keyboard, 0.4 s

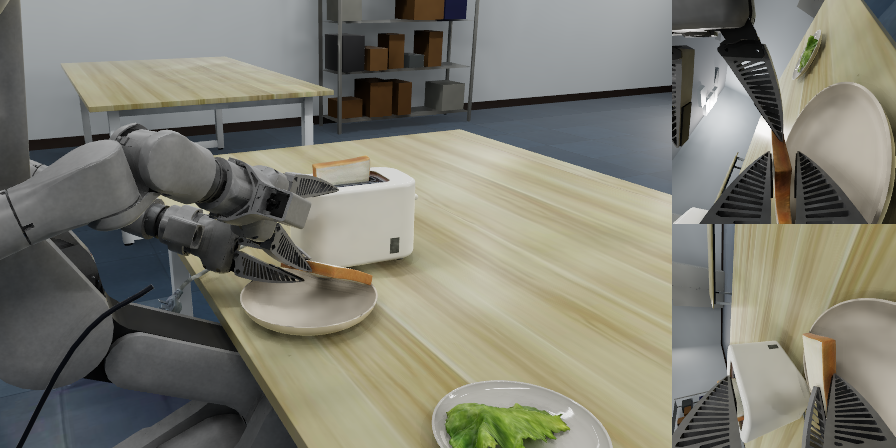R -29 346 928, 53 50 68, -31 86 -40, 119. L -61 417 936, 93 20 -31, -30 89 -35, 29. Camera 483, 0 34 94, 100 0 0

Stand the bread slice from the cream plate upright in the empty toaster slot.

L> x16
